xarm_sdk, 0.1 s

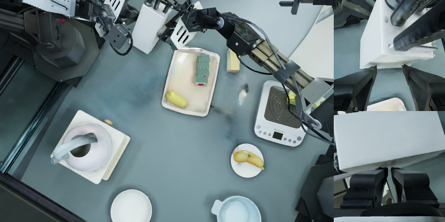R -186 -304 92, -56 44 -70, 62 -34 -71, 4. L -186 -210 82, 7 -73 -68, -98 6 -16, 40. Camera 135 -18 766, -16 -9 -98, -48 87 -1
right.set_servo_cartesian([-186.0, -303.9, 92.3, -135.0, -4.6, 56.6])
right.set_gripper_position(51)
left.set_servo_cartesian([-186.2, -210.3, 81.9, -166.4, -45.8, -103.2])
left.set_gripper_position(546)

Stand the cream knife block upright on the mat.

right.set_servo_cartesian([-177.6, -294.2, 78.2, -136.6, -4.9, 54.2])
right.set_gripper_position(39)
left.set_servo_cartesian([-185.4, -218.7, 83.5, -166.2, -48.1, -104.3])
left.set_gripper_position(543)
